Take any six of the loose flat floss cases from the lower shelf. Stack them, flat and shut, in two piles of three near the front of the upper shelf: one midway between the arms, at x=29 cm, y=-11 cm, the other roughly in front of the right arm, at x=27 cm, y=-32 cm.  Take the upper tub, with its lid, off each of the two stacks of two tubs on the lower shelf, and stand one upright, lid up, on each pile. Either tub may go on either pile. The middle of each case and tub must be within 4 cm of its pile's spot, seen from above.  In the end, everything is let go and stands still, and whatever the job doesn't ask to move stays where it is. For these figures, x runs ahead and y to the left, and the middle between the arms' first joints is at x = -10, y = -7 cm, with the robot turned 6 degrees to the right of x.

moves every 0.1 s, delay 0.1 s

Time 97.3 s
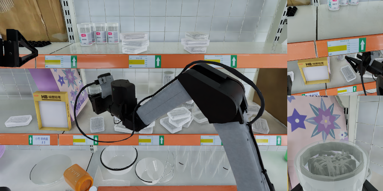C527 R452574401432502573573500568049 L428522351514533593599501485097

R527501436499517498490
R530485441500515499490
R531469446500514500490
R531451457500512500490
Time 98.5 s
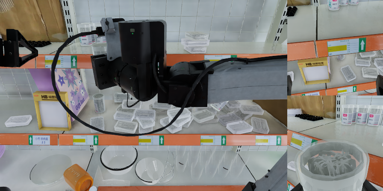C527 R475526362447504584584497554049 L428522351514533593599501485097

R523438549501505502490
R518450558501504501490
R510465565500502500490
R502487573499501497490
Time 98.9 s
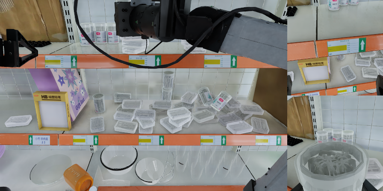C527 R488503378456500590590501544049 L428522351514533593599501485097

R498499577498500496490
R492512566498498497490
R487520554498496497490
R484522532499495498490
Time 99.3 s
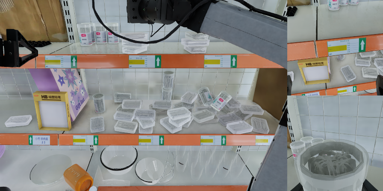C527 R493501401462501592592500538049 L428522351514533593599501485097

R486520518499496499490
R489521509499497498490
R492528509497498497490
R495523507498499497490
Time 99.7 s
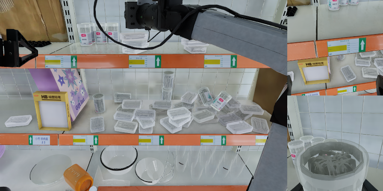C527 R490505406459500591591500541049 L428522351514533593599501485097

R498516505
R500509504499500499532
R499510505499500498532
R498506506498500498519
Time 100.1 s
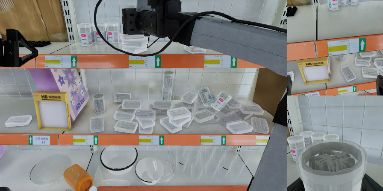C527 R490508406458501591591500542070 L428522351514533593599501485097

R498502506
R498501506
R498497506
R497500507
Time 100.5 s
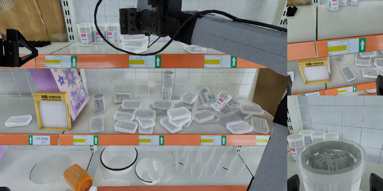C527 R490508406459502591591499542080 L428522351514533593599501485097

R496503507
R496504508
R495508507
R495509506
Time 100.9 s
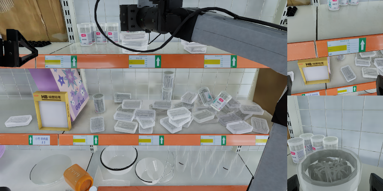C527 R490506406459501591591500541080 L428522351514533593599501485097

R497505503
hold
R501498499
R501498499
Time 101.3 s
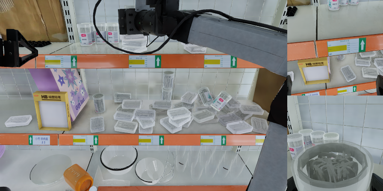C527 R489509408458503591591499542080 L428522351514533593599501485097

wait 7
R505498490
R510496480
R518494462
R526492448
R526502437502506501500
R525514436503513501500
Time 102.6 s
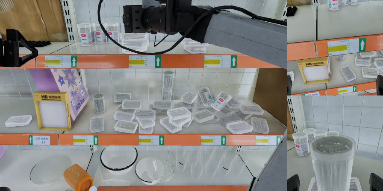C527 R494506396457502590590499543080 L428522351514533593599501485097

R523538440502521500500
R524555446501527497500
R529570455498531494500
R534577461497532493500
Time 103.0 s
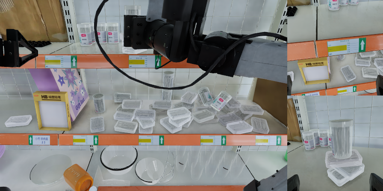C527 R497513373467494594594504533080 L428522351514533593599501485097

R537582476497530493496
R537587488496527492500
R534587506496521490500
R528585517497515490500
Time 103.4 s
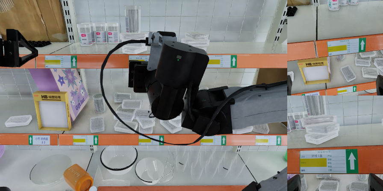C527 R506536366492495600599506508077 L428522351514533593599501485097

R522581532499510491500
R520577542500507492500
R517568552500503491500
R513560557500500491500
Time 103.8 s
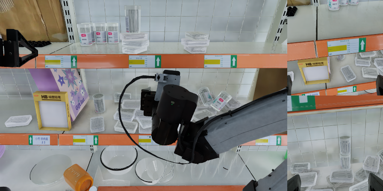C527 R516559377508494600600505492077 L428522351514533593599501485097

R511546563499498494500
R510538567498498495500
R509522570498498499500
R506508574500498502500
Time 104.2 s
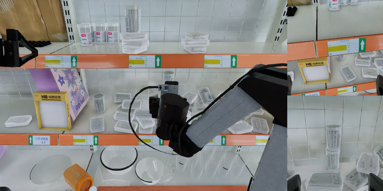C527 R524574400516496599599496484077 L428522351514533593599501485097

R505502574500497502500
R505504574499496501500
R502507560499495501500
R499508548499495501500
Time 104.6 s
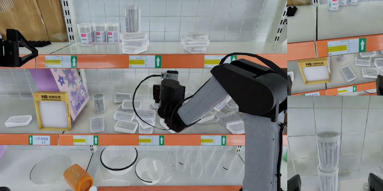C527 R529574425519496598598497481077 L428522351514533593599501485097

R494509526499495501500
R494509512499495501500
R495508503499497501500
R496508502
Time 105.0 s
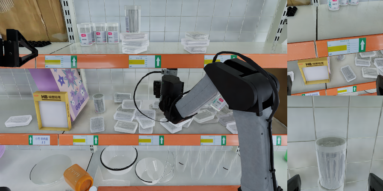C527 R529574434516496599599498484077 L428522351514533593599501485097

R498508502
R498508501
R499506501
R499504500
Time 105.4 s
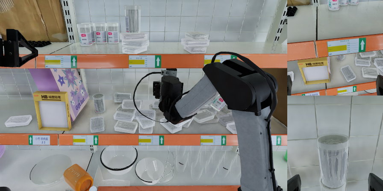C527 R528576435515497599599498485077 L428522351514533593599501485097

R500502500
hold
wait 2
R501500509
R503500519
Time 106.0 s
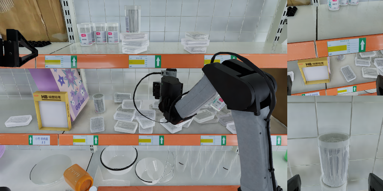C527 R528576435515497599599499485077 L428522351514533593599501485097

R504500528
R504500531
R502500527
R501500523
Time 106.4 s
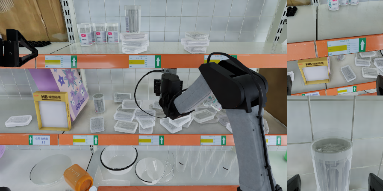C527 R530577444516497599599499484077 L428522351514533593599501485097

R500500518
R500501515
R499501509
R499501505
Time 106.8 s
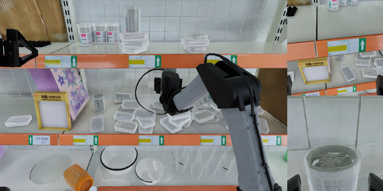C527 R530577449515497599599499485077 L428522351514533593599501485097

R499500502
R500499502
hold
hold
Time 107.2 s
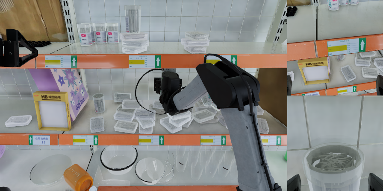C527 R530577450515497599599499485077 L428522351514533593599501485097

hold
hold
hold
hold
R500500500500500500462
